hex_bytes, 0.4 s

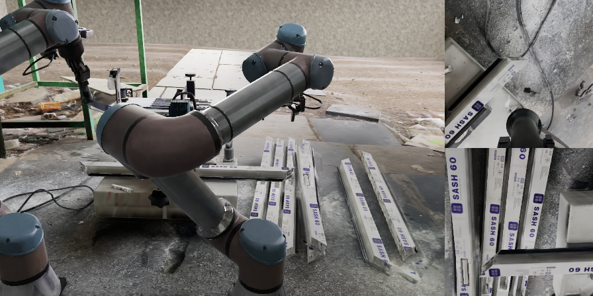R 181 348 1128, 0 88 47, -100 -2 5, 87. L -462 250 1215, -3 86 51, -67 -40 63, 30. Camera 772, 1 37 93, 100 -1 0

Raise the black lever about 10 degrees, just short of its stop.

8008008008008008000078037FB801800800800FFF
